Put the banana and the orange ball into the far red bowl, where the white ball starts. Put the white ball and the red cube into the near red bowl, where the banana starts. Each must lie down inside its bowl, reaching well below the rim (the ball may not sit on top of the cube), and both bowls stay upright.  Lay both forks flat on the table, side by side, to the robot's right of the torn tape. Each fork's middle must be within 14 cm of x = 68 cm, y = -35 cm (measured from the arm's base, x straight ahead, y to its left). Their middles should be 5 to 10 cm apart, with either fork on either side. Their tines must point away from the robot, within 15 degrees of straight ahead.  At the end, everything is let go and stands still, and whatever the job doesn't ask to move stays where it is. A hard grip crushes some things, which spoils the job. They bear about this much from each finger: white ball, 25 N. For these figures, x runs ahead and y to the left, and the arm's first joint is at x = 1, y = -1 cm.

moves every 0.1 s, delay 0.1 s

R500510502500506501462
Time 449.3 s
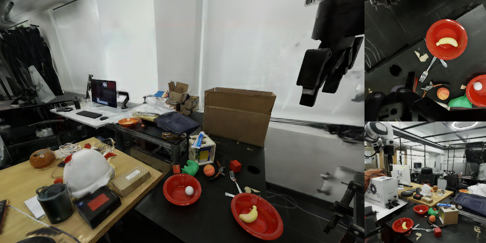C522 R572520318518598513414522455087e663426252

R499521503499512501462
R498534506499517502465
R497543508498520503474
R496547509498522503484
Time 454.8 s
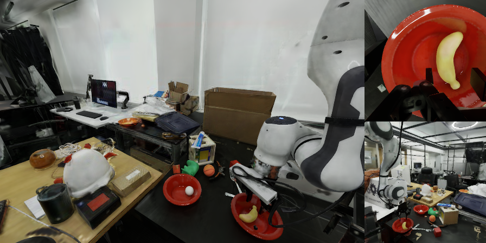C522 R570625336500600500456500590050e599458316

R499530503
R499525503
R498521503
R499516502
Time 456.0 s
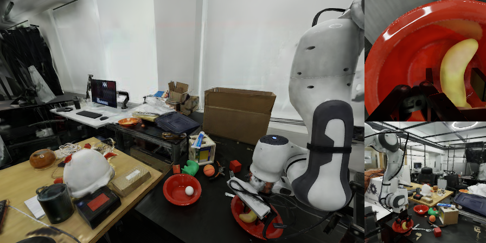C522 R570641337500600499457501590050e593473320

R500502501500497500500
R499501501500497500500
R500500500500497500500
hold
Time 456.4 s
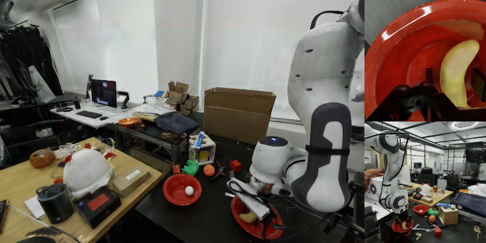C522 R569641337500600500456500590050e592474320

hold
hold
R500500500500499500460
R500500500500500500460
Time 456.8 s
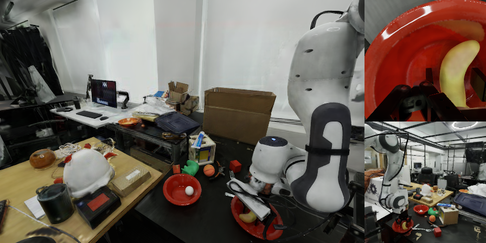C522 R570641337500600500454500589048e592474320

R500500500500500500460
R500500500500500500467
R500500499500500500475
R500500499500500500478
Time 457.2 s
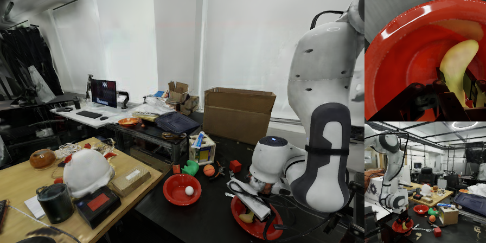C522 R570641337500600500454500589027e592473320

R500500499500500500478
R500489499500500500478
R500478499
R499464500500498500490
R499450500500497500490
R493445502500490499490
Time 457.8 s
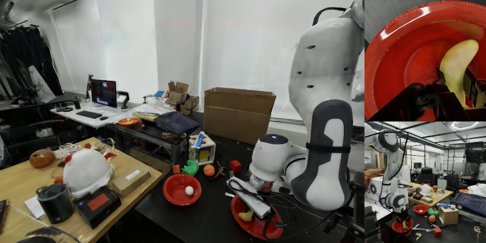C522 R568638338499600501453499588027e593471319

R488444503499485498490
R478452505499480498490
R472460508499478498490
R468472512499476498490
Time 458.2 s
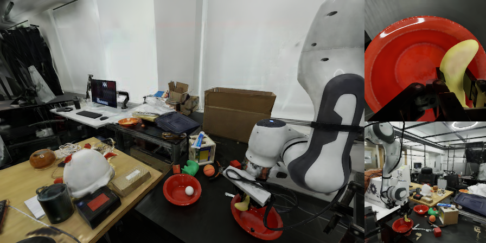C522 R562626340498600501441498581027e598461317

R464481516499476498490
R461489519500476498490
R459493521500476498490
R458498521500476498490
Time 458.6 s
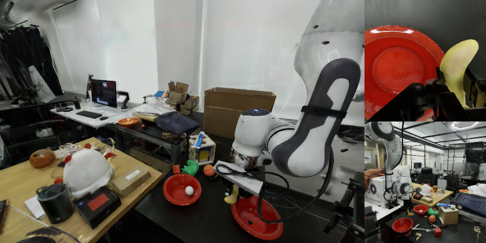C522 R550619343498600501423498564027e601458318

R457501521500476498490
R456503522500476498490
R455504523500476498490
R455504524500476499490
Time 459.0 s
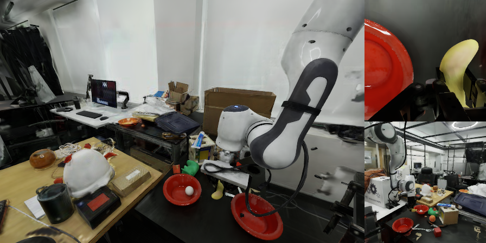C522 R535618348498600502409498540027e600463321

R455504525500476499490
R455503526501476499490
R455503526501476499490
R454503526501477499490
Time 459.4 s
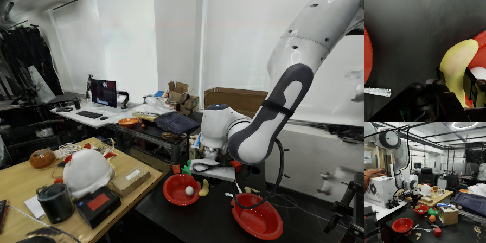C522 R523619352497600502402497519027e598469324

R454504526501477498490
R454507527501477498490
R454510528501477499490
R457518527501477499490
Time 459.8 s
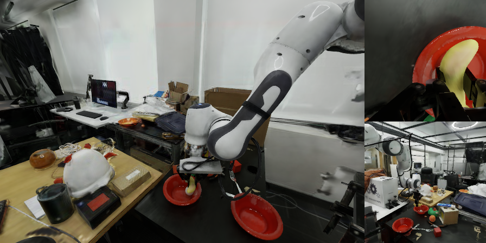C522 R507620357497600501400497492027e595480326

R461524526501478499490
R473522522501484499490
R482525519501491499490
R489525516501495498490
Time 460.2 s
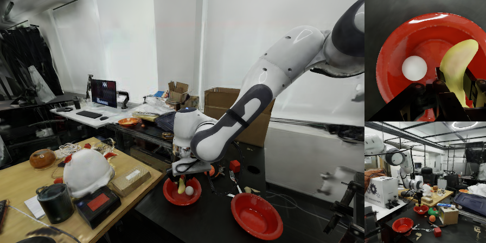C522 R499625360496600500403496474027e592491327

R493522514501497498490
R494517513502498498490
R496513512
R498510512
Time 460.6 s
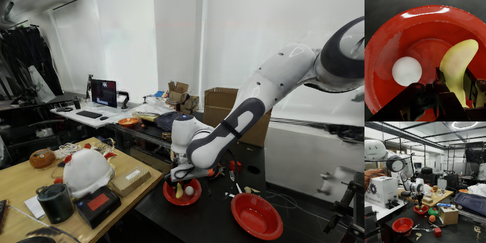C522 R496633361495600500405495471027e590500327

R500508512
R501507512
R502504512502500498490
R502504512502500497490
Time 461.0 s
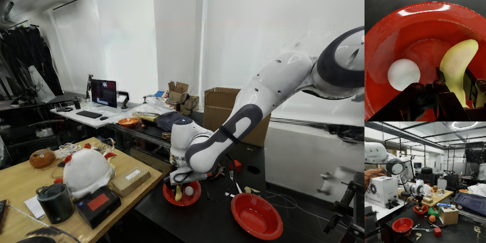C522 R496636361495600500405495470027e590504326

R502504512502500497490
R502504511502500497490
R502502511502500498490
R502500511502500498490
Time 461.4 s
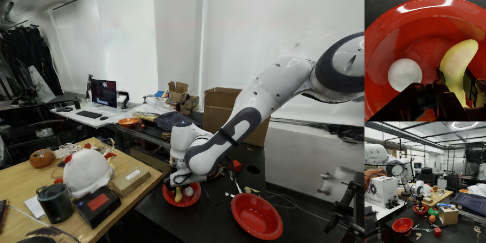C522 R496638361495600500405495470027e590506326

R503498511502500498490
R502496511502500498490
R502496511502500498490
R502496511502500498490
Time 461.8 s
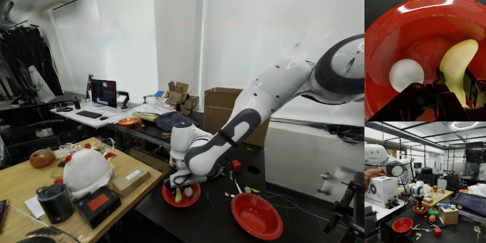C522 R496639362495600500405495470027e590506326

R503497509
R503498506
R502500503500501499514
R502501501500501499508
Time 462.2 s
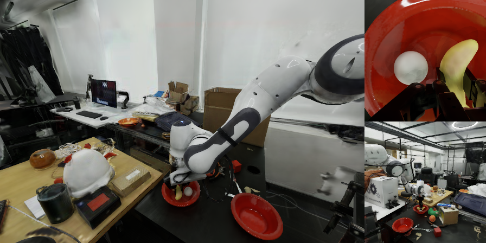C522 R496638364497600502405498469027e590507326

R501501500500501500508
hold
hold
hold
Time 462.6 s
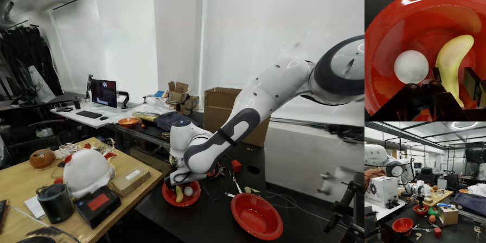C522 R497638364497600502405498469034e590507326

hold
R499492499
R499484499
R504473500
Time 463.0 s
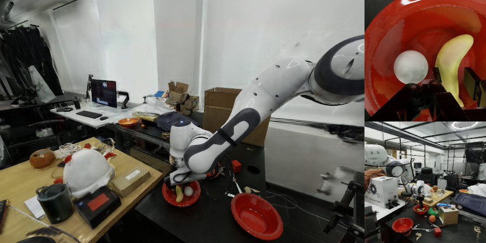C522 R496638364497600502405498470034e590506326

R509464501
R520462501499495498517
R530464501499489497517
R533473499498487497515
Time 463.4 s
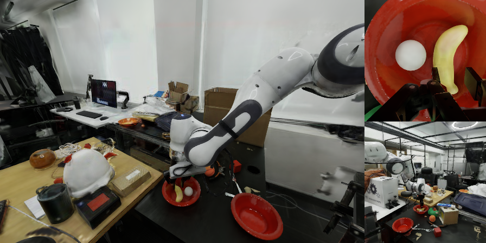C522 R497630367496600502405497469045e592500328

R532482497498487497506
R527488495498488497500
R522491494499489497500
R519491493499489498500
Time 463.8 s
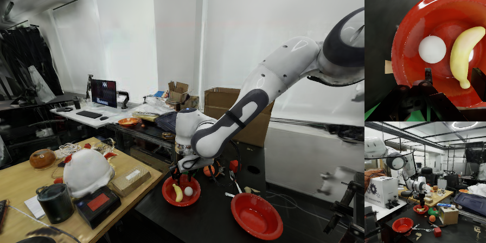C522 R503627368498600501408499460052e595494331

R517491494499490498500
R516491496499491499500
R513491497499476499500
R510491497499460499500
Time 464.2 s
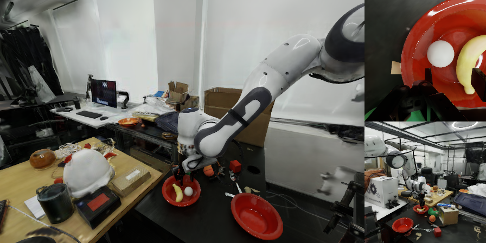C522 R506626368500600501413500451052e596493332

R508492496499449499500
R508493496499444499500
R507495496499442499500
R506498495499441499500
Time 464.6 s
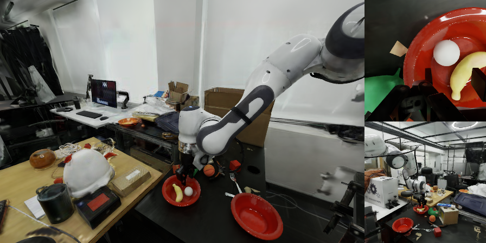C522 R507625368500600501448501414052e599492334

R505500495499441499500
R504501495498440499500
R503501495498457500500
R502500496498474500500
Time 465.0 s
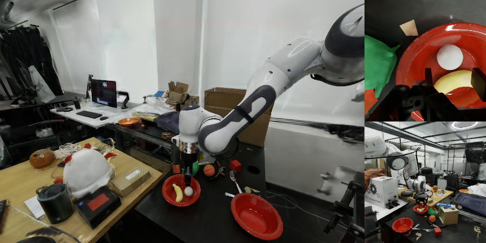C522 R507624367500600501501501400052e601493336

R502500497499487500500
R501500496499492500500
R501500496499495500500
R501500496499496500500
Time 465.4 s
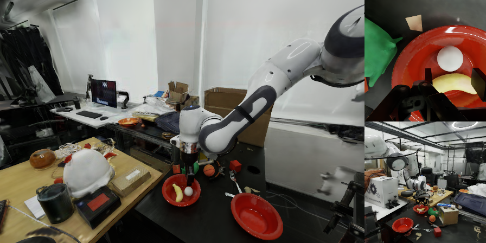C522 R507624367500600501509501400052e602493337

R502500497499497500500
R502500497
R502500498
R501499498
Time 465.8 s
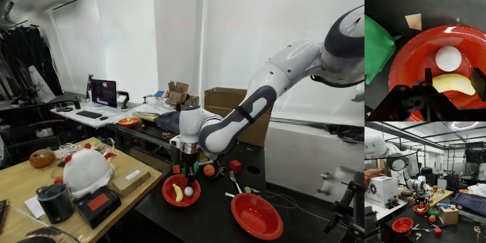C522 R508625367500600500513500401052e602493337

R501499499
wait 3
R500508497
R500518495
R499526495
R498531497
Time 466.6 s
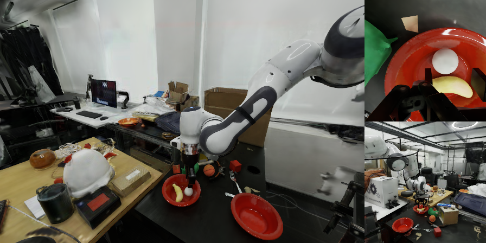C522 R509626365501600499513499401052e602494337

R496530501
R493525505
R491521508503500501500
R490518509503500501500
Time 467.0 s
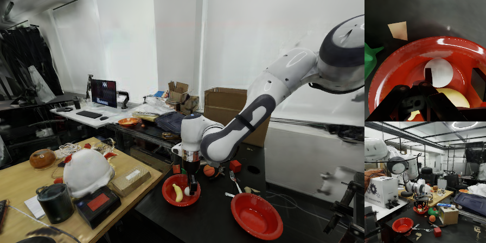C522 R510634362502600497512496401052e601499337

R490516509504500501500
R491516509504500501500
R492516508504499501500
R492516508503499501500
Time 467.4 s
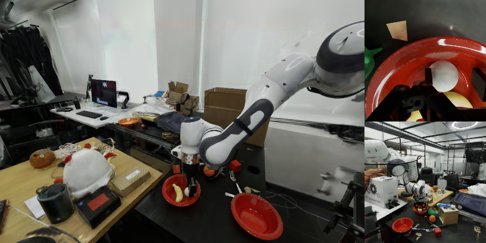C522 R510636363502600497512497401052e600501336

R493514508503499502500
R493512508503500502500
R493510508503500502500
R493508508504500501500
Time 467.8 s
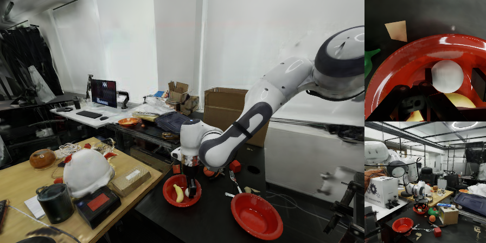C522 R510638363502600497512496401052e600503336

R493507508504500501500
R493506508504500501500
R493506506503500501500
R495504504
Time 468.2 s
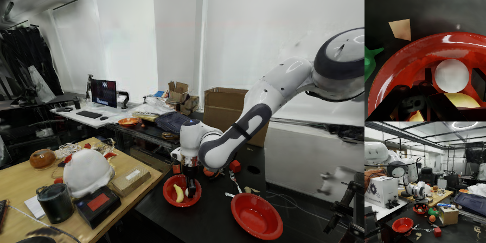C522 R509639364501600499513498401052e599504336

R497503502
R500501501500501500487
R501500501500501500487
R501499500500500500490
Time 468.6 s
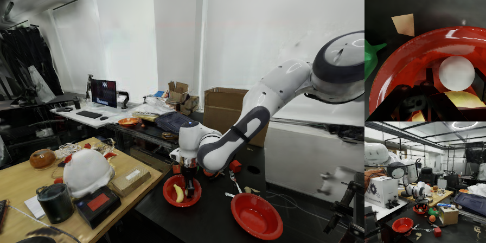C522 R508640365500600500513500401040e598505335

hold
hold
hold
hold
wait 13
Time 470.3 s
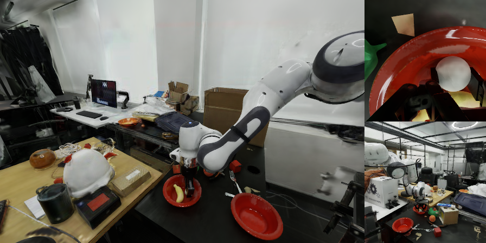C522 R507640365500600500513500401039e598505335

hold
hold
hold
hold
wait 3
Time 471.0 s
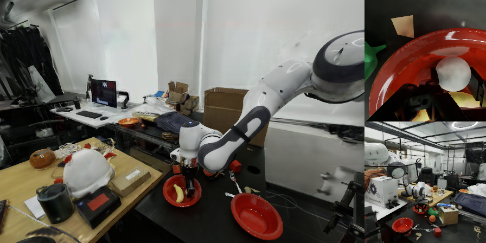C522 R508640365500600500513500401039e598504335

hold
R500492500
R500484500
R500473500
R501465499
R502460498
R504458497
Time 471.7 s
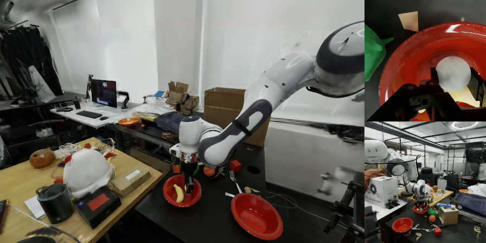C522 R506632366499600501514501401039e599499335

R505470496
R507482495498501498500
R507493494497502498500
R505499493497502498500
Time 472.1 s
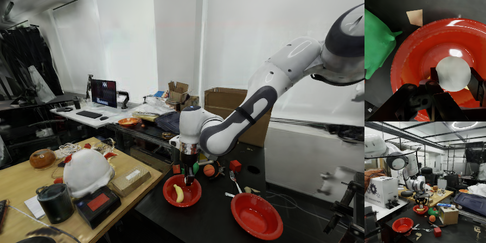C522 R507624366499600502514502401039e601492336

R503500494497502498500
R501499495497501498500
R500499496
R500498499
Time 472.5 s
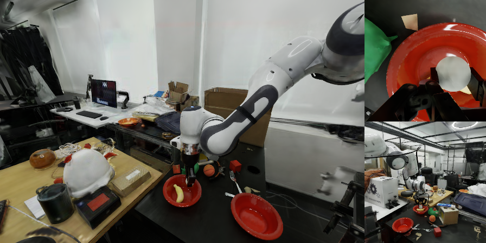C522 R508625365500600500513500401039e601492336

R499499501
R499499503
R499500503
R499501502
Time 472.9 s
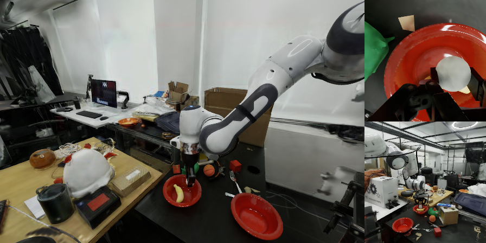C522 R508624365501600499512499401039e601492336

R499501501
hold
R499502500
R499502500
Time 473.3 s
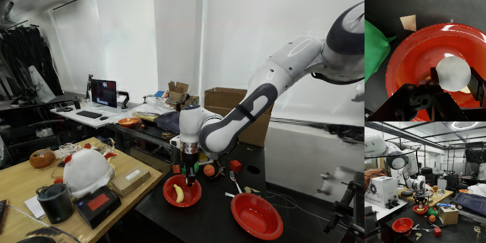C522 R508624365501600499513499401039e601492336

R499502500
R499502500
R499502500
R499502500
R499502500
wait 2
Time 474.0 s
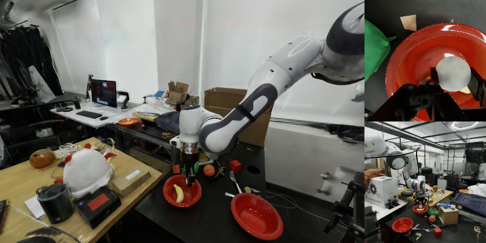C522 R508624365501600499513499401039e601492336

hold
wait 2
R504492497501504500500
R508484494501508500500
R521481488501514500500
